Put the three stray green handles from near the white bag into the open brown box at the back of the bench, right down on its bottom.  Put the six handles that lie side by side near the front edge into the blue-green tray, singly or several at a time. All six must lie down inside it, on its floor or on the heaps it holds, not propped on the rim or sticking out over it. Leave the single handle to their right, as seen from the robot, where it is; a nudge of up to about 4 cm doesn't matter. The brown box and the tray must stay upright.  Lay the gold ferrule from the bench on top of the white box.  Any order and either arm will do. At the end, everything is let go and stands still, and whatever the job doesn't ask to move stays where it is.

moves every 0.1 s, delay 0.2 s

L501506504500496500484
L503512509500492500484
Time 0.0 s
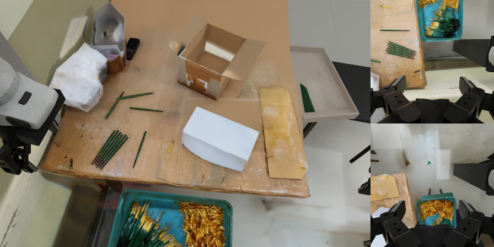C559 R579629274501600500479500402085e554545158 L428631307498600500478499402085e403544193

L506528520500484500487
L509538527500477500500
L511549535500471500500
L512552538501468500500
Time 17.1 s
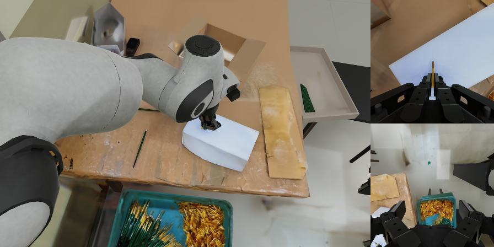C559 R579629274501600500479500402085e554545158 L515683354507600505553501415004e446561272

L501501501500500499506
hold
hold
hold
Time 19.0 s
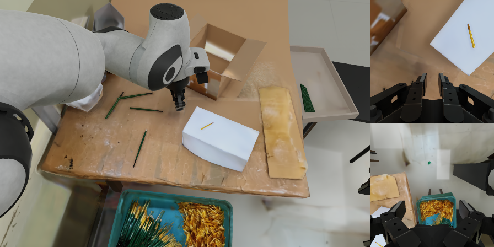C559 R579629274501600500479500402085e554545158 L492678370504600502515501401020e437561278

L472519520499514503500
L483513513499509502500
L489508508500505501500
L496502503
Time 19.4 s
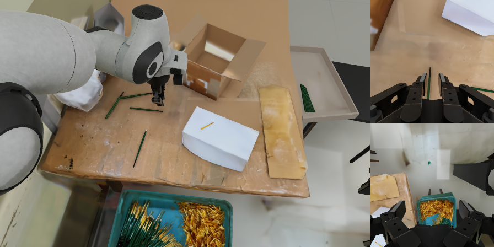C559 R579629274501600500479500402085e554545158 L478687380501600500492500400020e434567285

hold
hold
hold
hold
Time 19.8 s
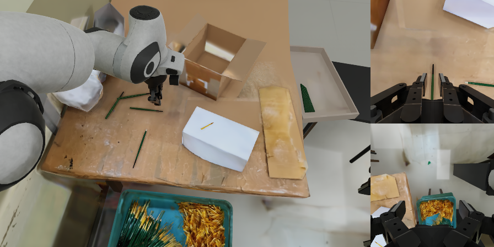C559 R579629274501600500479500402085e554545158 L477689381500600500489500401020e433569287

L499504500
L499509500
L499519500
L499525500500501500500
L499527500
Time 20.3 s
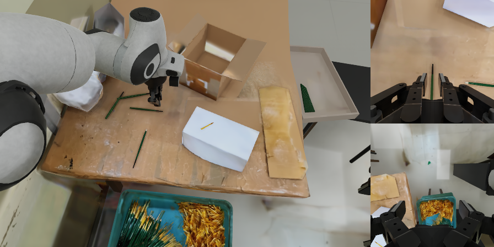C559 R579629274501600500479500402085e554545158 L476691381500600500489500401020e434570288

L499526501
L499518502
L500513502
L500505501
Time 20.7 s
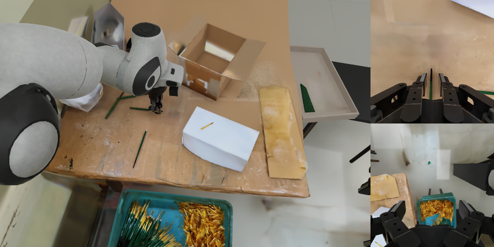C559 R579629274501600500479500402085e554545158 L476702381500600500488500401020e435574291

L500503501
L500502501
L500502501
L500502501500501501480
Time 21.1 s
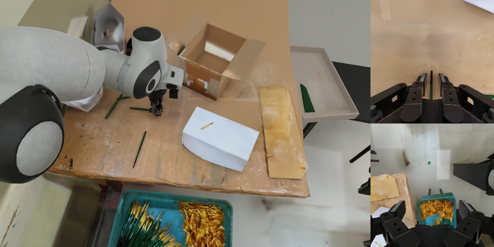C559 R579629274501600500479500402085e554545158 L476704381500600500488500401020e435576292

L500502501500501501480
L501501500500500500483
L500501501500500500492
L500501500500500500494
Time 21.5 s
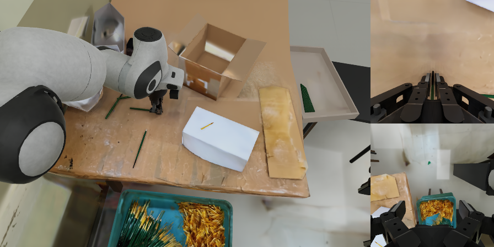C559 R579629274501600500479500402085e554545158 L476704381499600500487500401007e435576292

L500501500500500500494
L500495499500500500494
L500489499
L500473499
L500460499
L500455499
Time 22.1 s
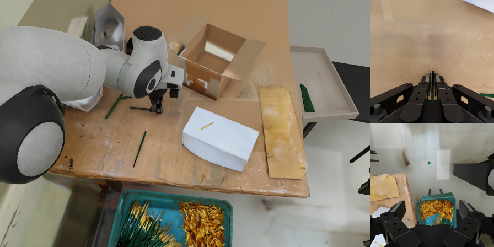C559 R579629274501600500479500402085e554545158 L476702381500600500488500401006e435575291

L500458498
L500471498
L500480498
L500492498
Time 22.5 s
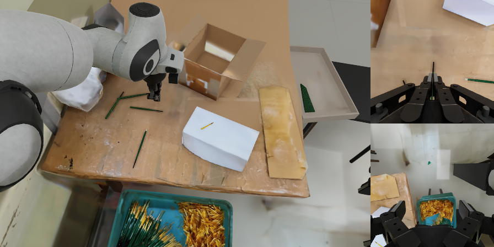C559 R579629274501600500479500402085e554545158 L476685382499600500488500401001e433568286

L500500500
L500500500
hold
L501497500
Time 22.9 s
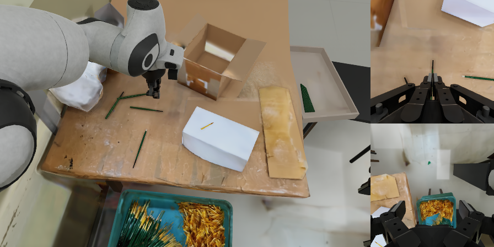C559 R579629274501600500479500402085e554545158 L476683381499600500488500401001e433566285

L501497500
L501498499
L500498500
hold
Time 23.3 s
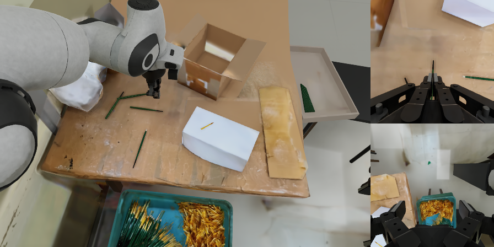C559 R579629274501600500479500402085e554545158 L476683382499600500488500401001e433566285

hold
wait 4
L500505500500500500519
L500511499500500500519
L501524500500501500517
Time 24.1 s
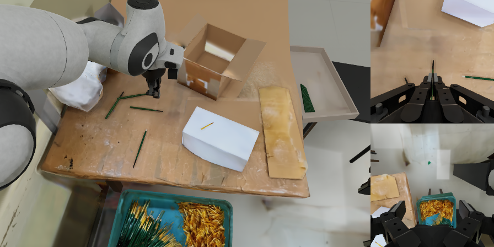C559 R579629274501600500479500402085e554545158 L476683381500600500487500401002e433566285

L502534501501501500507
L502538501
L501536501501501500500
L500525502
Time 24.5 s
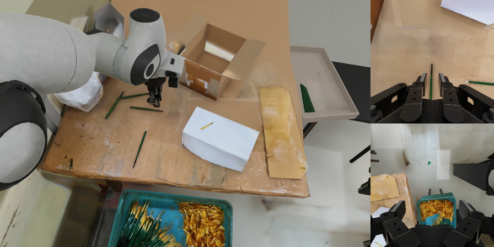C559 R579629274501600500479500402085e554545158 L476693381500600499487499401020e434570288

L500518503
L500509502
L500505501
L500503501
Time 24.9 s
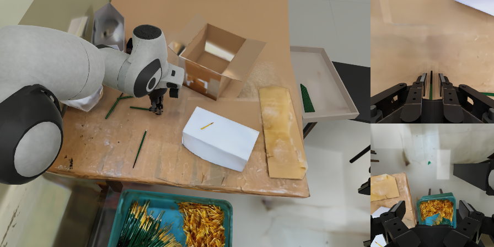C559 R579629274501600500479500402085e554545158 L476703381500600500486500401020e435575291

L500502501
L500502501
hold
hold
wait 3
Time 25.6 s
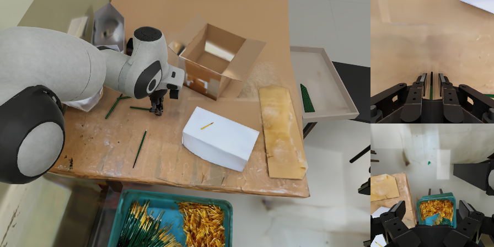C559 R579629274501600500479500402085e554545158 L476704381500600500486500401020e435576291

hold
L500501501
L500502501
L500503500
L500502500
L500500500
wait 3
L500500500500500500480
L500501500500500500480
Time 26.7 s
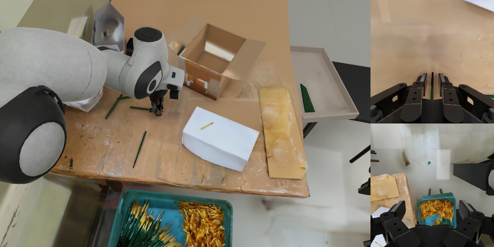C559 R579629274501600500479500402085e554545158 L476704381500600500486500401020e436577292

L500501500500500500483
L500501500500500500493
L500501500500500500494
L500501500500500500494
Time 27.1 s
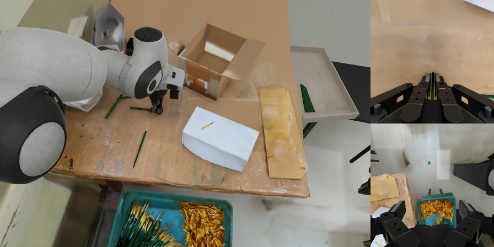C559 R579629274501600500479500402085e554545158 L476704381500600500486500401006e435576291

L500495500500500500494
L500489500
L500473500
L499460498
L499455497
L500459496
L500473497
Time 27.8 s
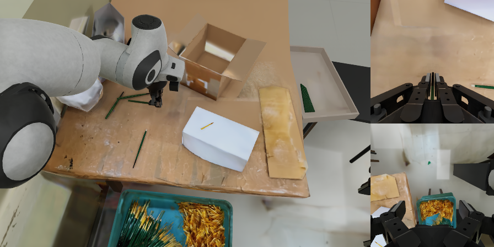C559 R579629274501600500479500402085e554545158 L476693382499600501486501401006e434571288

L500482498
L500493498
L500497498
L501498498
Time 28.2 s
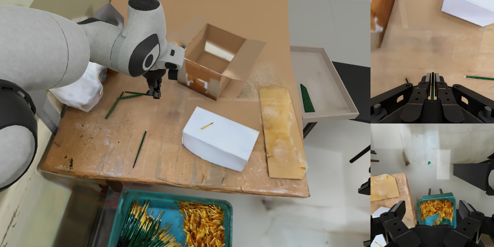C559 R579629274501600500479500402085e554545158 L476683382499600501486501401006e433566285

L500498498
L500498498
hold
hold
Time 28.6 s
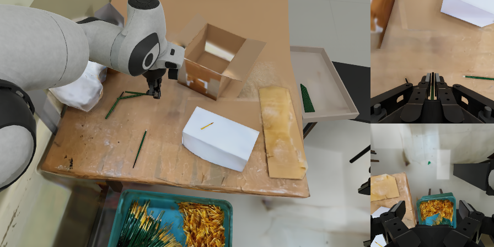C559 R579629274501600500479500402085e554545158 L476682382500600500486500401006e433566285

hold
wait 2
L504496504500498499494
L508491508501497498494
L518480519502493495494
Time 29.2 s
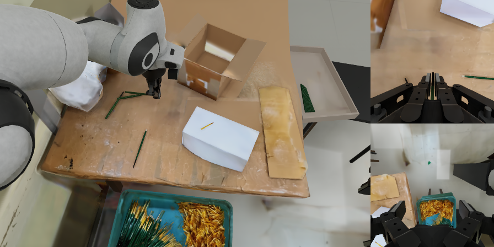C559 R579629274501600500479500402085e554545158 L476682381500600500486500401006e433566284

L525473526502490493494
L532465533502488491494
L535462536502486491494
L537461538502485490494
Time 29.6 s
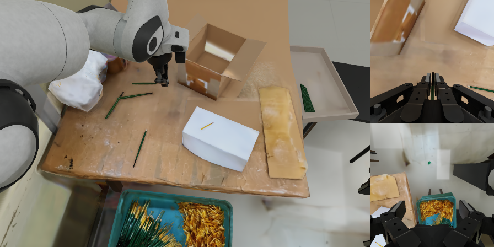C559 R579629274501600500479500402085e554545158 L483674388507600503496504400006e433567285

L538462538502484490494
L539463539503483488494
L539464539503482488494
L541470539503480486494
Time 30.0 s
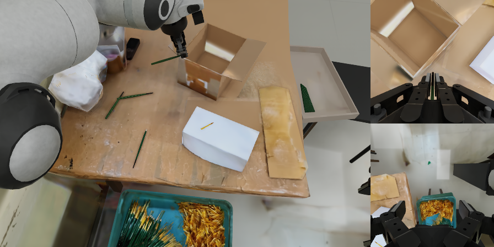C559 R579629274501600500479500402085e554545158 L500655405522597511522506403006e437576291

L542475539504478485494
L541495534505478485494
L539510529505478486494
L531534520504482489494
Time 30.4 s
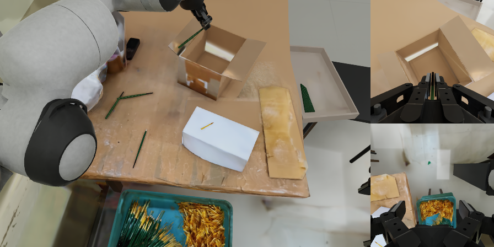C559 R579629274501600500479500402085e554545158 L517643420537589525552502414006e442592296

L523547514504487491494
L512558505502494496494
L505561501e505534501
L502555497
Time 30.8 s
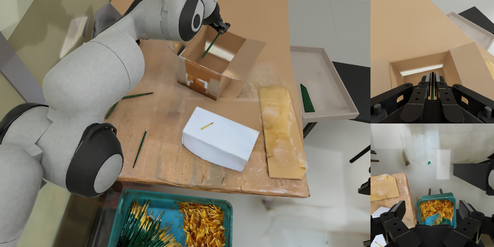C559 R579629274501600500479500402085e554545158 L528655427543582538569497428006e448607298

L500548496500502501494
L499535495500503502494
L499525496
L500515497500501501494
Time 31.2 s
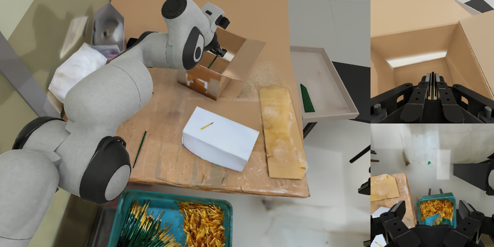C559 R579629274501600500479500402085e554545158 L529681426542582537569497428006e449619298

L500512497
L501506499
L500504499
L501502499501501500514
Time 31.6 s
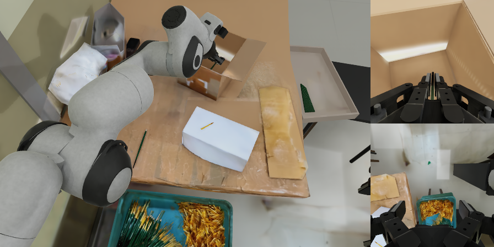C559 R579629274501600500479500402085e554545158 L528688425542583536568497427006e449622298

L501501499501501500512
L501501499500501500512
hold
hold
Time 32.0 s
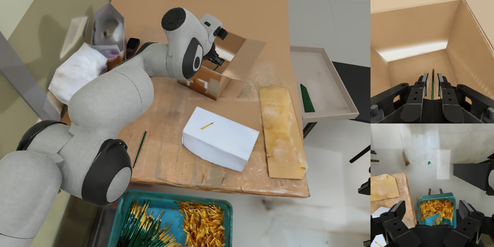C559 R579629274501600500479500402085e554545158 L528688425542583537568498426017e449622298

hold
hold
hold
hold
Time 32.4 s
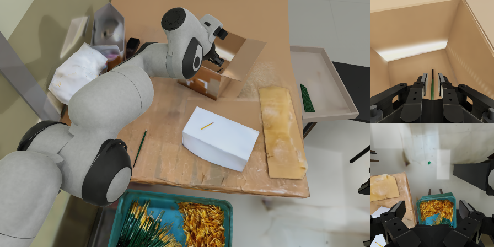C559 R579629274501600500479500402085e554545158 L528688425542583536567498426018e449622298

hold
L499496500
L498491499499501502500
L494478496498503504500
L490469493497505506500
L481458488496506508500
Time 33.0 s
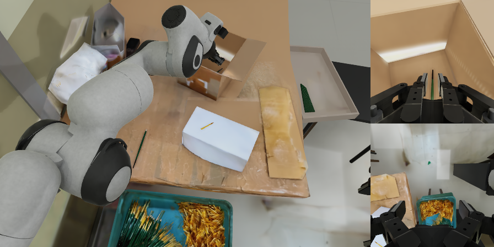C559 R579629274501600500479500402085e554545158 L528687424542583536567498426018e449621298

L475455484495507509500
L467457479494508510500
L462461476494509510500
L455475474495509510500
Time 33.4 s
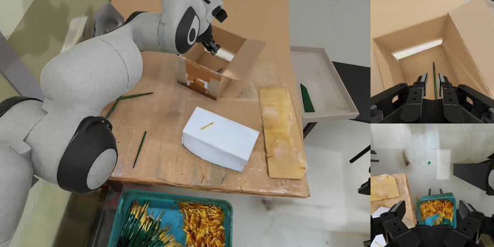C559 R579629274501600500479500402085e554545158 L522671421536589528560501420018e447602298

L451484472495509511500
L448502472494509511500
L449511474494509510500
L451526479495508510500
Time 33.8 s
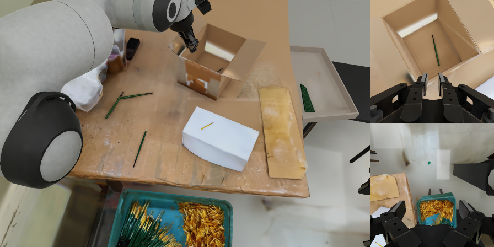C559 R579629274501600500479500402085e554545158 L501658409523596515546503411018e439580292

L453534482496508510500
L459541488496508509500
L461544493496507508500
L466542499497506507500
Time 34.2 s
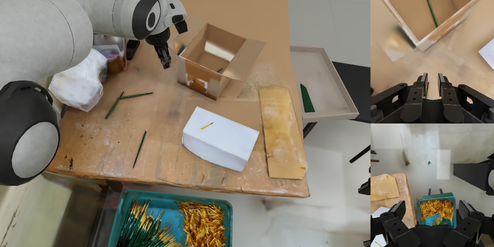C559 R579629274501600500479500402085e554545158 L481669401510599506534502406018e435574290

L473537500498505506500
L484523501499503504500
L489514501499502502500
L495504502
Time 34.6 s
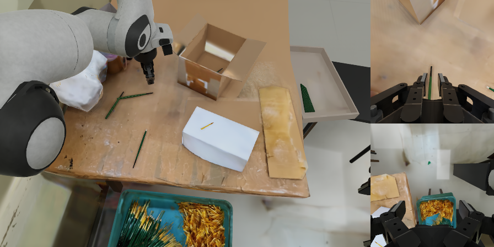C559 R579629274501600500479500402085e554545158 L468686400501600501526500403018e433579294

L497501501
hold
hold
hold
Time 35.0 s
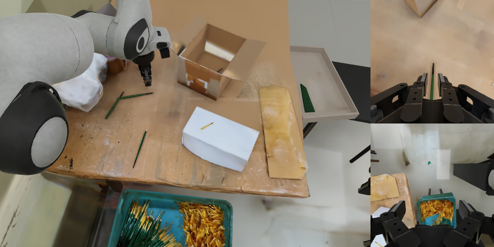C559 R579629274501600500479500402085e554545158 L467688401500600500524500403018e433581295

hold
L499505499
L499509499
L500519500500501500500
L500525500
L500528500500502500500
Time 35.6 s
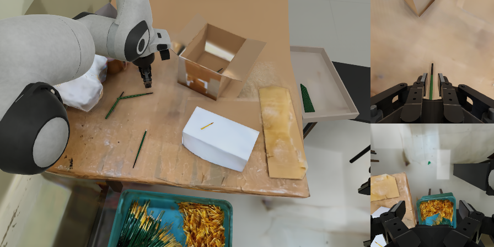C559 R579629274501600500479500402085e554545158 L466691400500600500524500403018e433582295

L500526501
L500518502
L500512502
L500505501
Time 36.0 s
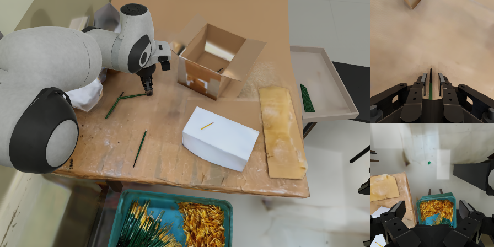C559 R579629274501600500479500402085e554545158 L466701400500600499522499403018e434587298

L501503500
hold
L500502500
L500502501500501500482
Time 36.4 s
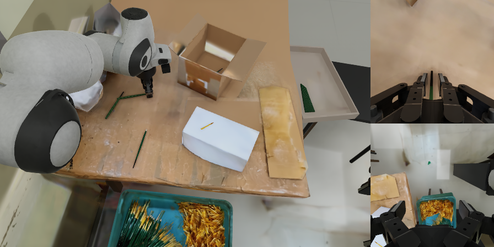C559 R579629274501600500479500402085e554545158 L466704400500600499522499403018e434589298

L500502501500501500482
L500502500500500500485
L500502500500500500492
L500502499500500500492
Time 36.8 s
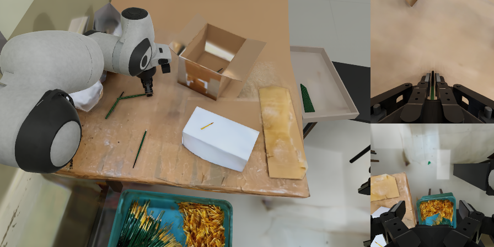C559 R579629274501600500479500402085e554545158 L466704400500600499522499402008e434589298

L500502499500500500492
L500496500
L500490500
L500474499
L500461499
L500456498
L500460498
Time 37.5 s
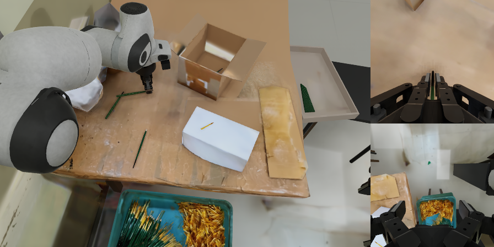C559 R579629274501600500479500402085e554545158 L466698401500600500522500402008e434586297

L500474498
L500482499
L499493499
L499498499
